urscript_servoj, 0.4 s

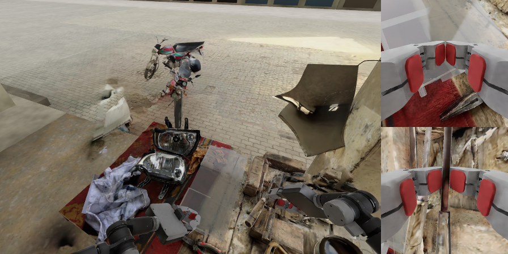R joints -87 79 -108 91 13 -60 -126, 528 -411 71, 48 17 -86, -50 -75 -43, 9. L joints -97 -105 143 -51 4 21 -2, 467 -32 38, 40 -59 -70, -83 -56 0, 13. Torso joints 265. Base. Camera 75 -2 903, 77 -1 -63, -1 -100 0
servoj([-1.5167, 1.3704, -1.8821, 1.5909, 0.2235, -1.0450, -2.2041]) # right
rq_move(235) # right
servoj([-1.6911, -1.8295, 2.4986, -0.8879, 0.0627, 0.3735, -0.0376]) # left
rq_move(225) # left
set_torso([0.265])
set_base([0.000, 0.000, 0.0000])

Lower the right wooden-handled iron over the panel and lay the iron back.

servoj([-1.5158, 1.3712, -1.8825, 1.5753, 0.2245, -1.0295, -2.2094]) # right
rq_move(236) # right
rq_move(226) # left
set_base([0.000, 0.000, -0.0003])
